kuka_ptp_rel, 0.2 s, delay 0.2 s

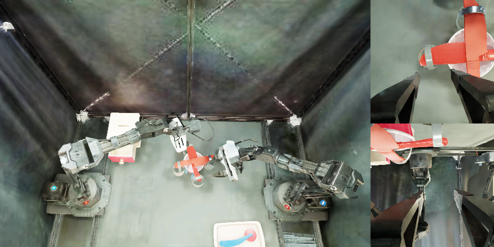R joints -36 -13 49 87 44 65, 83 -89 187, -25 85 -46, -96 -27 1, 37. L joints 27 12 -5 -6 59 13, 213 12 198, 10 -38 -92, -96 -27 1, 37. Camera -220 5 1233, 45 1 -89, 2 -100 0

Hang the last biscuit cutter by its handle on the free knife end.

R: PTP_REL {A1 0.09, A2 0.39, A3 0.10, A4 0.56, A5 -0.28, A6 -0.96}
R: GRIP(61.8)
L: PTP_REL {A1 0.05, A2 -0.15, A3 0.83, A4 -0.17, A5 -0.92, A6 0.20}
L: GRIP(61.8)
